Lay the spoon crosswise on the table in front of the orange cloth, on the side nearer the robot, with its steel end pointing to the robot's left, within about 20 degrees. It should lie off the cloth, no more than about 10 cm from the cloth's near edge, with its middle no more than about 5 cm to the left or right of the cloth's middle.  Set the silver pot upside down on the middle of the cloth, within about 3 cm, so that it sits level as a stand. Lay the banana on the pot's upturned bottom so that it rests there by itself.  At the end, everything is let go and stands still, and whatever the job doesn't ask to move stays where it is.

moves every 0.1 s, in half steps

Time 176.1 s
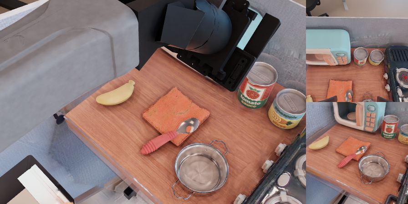C555 R526597334552567553572499431074

R475534497492504510493
R450568496484508520493
R427602485474514530492
R418632473463520539500
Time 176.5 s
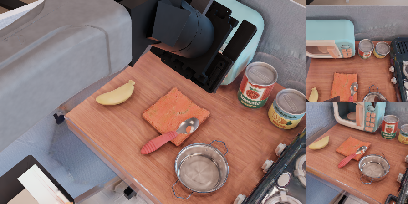C555 R520601335548572551572501431064

R421640464461524539490
R423642464459526539500
R420638460460528541489
R419634458460528541500
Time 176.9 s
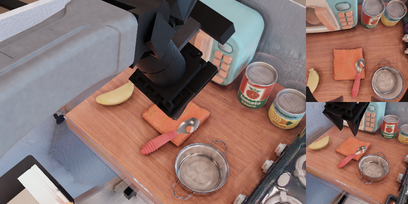C555 R506622330533590529565501424047

R439614466471522529495
R458596474481516518500
R476562483488510511500
R484540483490506508500
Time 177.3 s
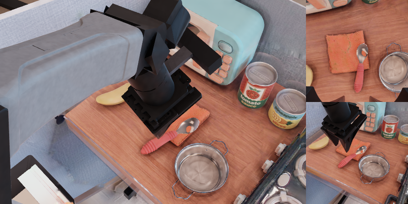C555 R501633329527594521559501419045

R486530485491504506500
R486528485491502506500
R486528483491502504500
R486528483489502504500
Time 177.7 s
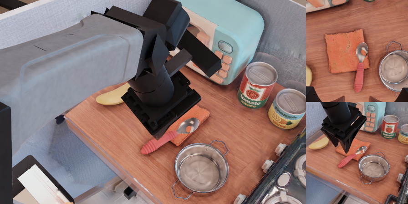C555 R500634328526594520559501419045

R489524486491500504500
R496514491494500501500
R499506494
hold
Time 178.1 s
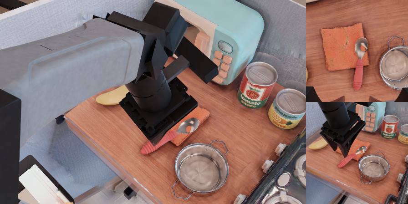C555 R499636327525595517558500419045

hold
hold
hold
R517524504498512500494
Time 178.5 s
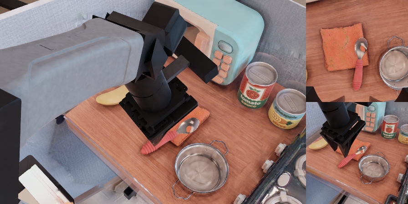C555 R499636327525595517558499419045

R535548509498522500494
R537562508498522498500
R533560503498518498500
R523546503502512498500
